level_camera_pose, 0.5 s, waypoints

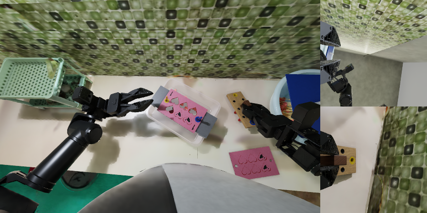R 351 541 145, -15 65 74, 98 -1 20, 18. L -59 383 136, 93 -35 9, 3 -18 -98, 23. Camera 607, -6 96 26, 100 6 0
R588635286485565574598499520018 L485596284593465509503482402023

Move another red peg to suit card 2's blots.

R588635287485565575598499520000
